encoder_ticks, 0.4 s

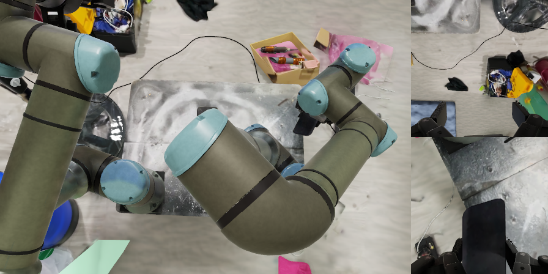R joints 42 -115 145 -115 -93 -18, 245 -318 84, -10 6 -99, 48 88 0, 57. L joints 72 -128 111 -104 -82 -15, 372 293 437, 51 0 -86, 0 100 0, 87. Camera -114 -3 981, 30 3 -95, 3 -100 -2
2529,743,3700,742,993,1838,57,2871,597,3316,868,1120,1879,87

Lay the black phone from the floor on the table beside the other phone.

2789,776,3749,662,1002,1909,17,2871,597,3316,868,1120,1879,87
